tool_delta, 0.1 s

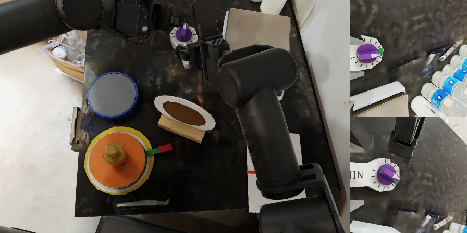R 51 627 441, -19 68 71, 96 0 27, 67. L -7 590 492, 44 75 50, 89 -27 -37, 40. Camera 719, 0 93 36, 100 0 0

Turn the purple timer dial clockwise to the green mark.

done
